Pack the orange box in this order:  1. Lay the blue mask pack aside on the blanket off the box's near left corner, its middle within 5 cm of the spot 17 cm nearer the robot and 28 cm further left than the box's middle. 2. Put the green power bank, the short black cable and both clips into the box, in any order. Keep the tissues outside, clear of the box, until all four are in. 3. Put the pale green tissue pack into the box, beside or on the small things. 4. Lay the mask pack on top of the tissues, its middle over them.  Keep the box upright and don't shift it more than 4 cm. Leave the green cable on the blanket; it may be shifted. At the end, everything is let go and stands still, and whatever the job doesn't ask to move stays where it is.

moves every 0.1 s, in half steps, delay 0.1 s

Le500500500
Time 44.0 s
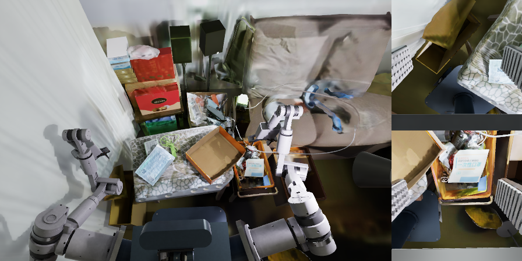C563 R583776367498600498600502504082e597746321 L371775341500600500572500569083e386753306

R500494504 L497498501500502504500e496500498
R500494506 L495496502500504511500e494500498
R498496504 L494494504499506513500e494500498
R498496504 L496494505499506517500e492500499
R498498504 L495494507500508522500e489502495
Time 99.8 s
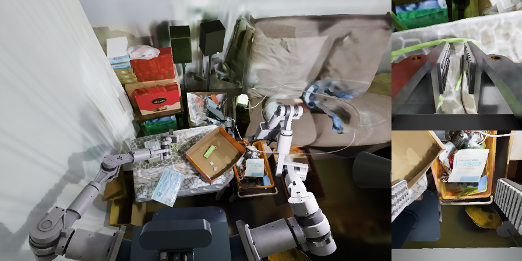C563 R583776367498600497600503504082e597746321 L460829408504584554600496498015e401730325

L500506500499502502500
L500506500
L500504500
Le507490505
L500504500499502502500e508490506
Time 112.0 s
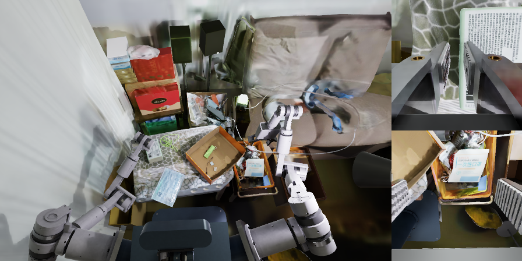C563 R583776367498600497600503504082e597746321 L416813380487596523594505532014e400757297

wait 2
L501508498
L502518496
L502522496e471502503
L500520496e463500506
L486510496500502500500
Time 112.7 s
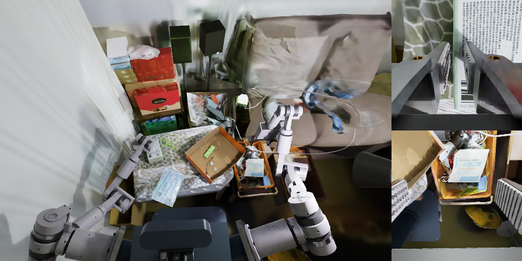C563 R583776367498600497600503504082e597746321 L418817379488596523595504532014e397758296

L479504493502502496500
L475504492502500496500
L474506489500500496500e445504497
L476506490500500494500e434502496
L467506495504500495500
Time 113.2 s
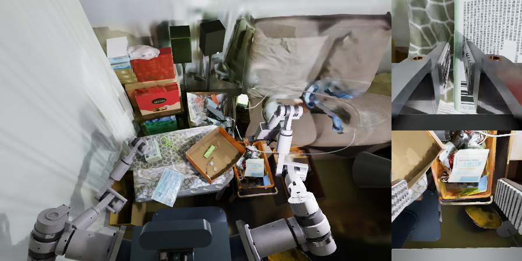C563 R583776367498600497600503504082e597746321 L412817378493596525595499532014e387759294

L475512492503500493500
L478516491501500492500
L480518492502500490500e448504480
L480522492503500488500e442504478
L476526494505500489500
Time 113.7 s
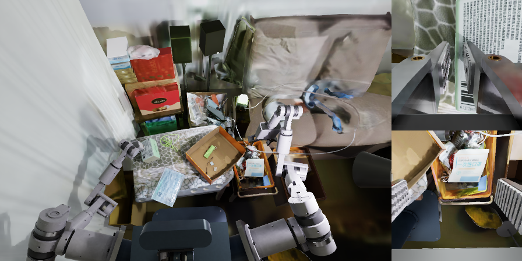C563 R583776367498600497600503504082e597746321 L405819377501596530594489532014e377761289

L484528491502500490500
L484524491501498492500
L485520494500498494500
L483508493e472496495
L483496493e471492501
